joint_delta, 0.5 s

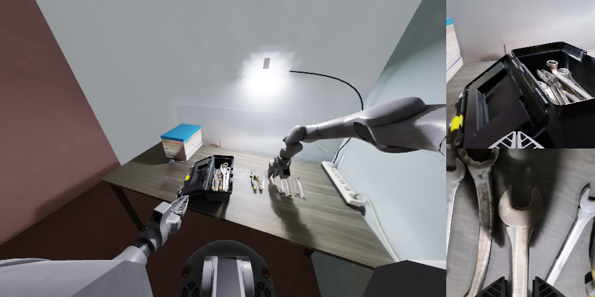R joints 28 -37 -135 -64 -44 35 18, 522 -312 53, 34 0 -94, 0 100 0, 21. L joints 124 11 -7 -133 -1 4 -13, 280 201 130, 93 -25 -28, -30 -95 -14, 0. Base. Camera -120 25 652, 86 0 -51, 0 -100 1

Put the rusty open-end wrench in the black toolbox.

R533506525408577466620479 B500500500
